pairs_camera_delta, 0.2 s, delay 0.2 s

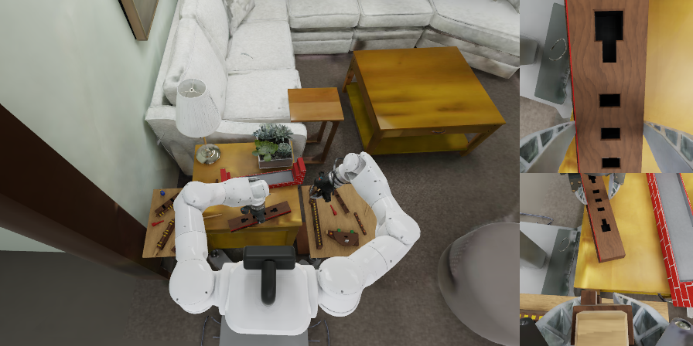R 256 103 1298, -48 47 74, -9 -87 49, 24. L -4 219 1413, 4 50 86, -32 -81 49, 58. Camera 1389, -1 -50 -87

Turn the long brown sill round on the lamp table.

R: position x=+0 y=+0 z=+0 grip=-24 | L: position x=+17 y=-10 z=+17 rotation rx=+0.6 ry=+4.7 rz=+10.6 grip=-41
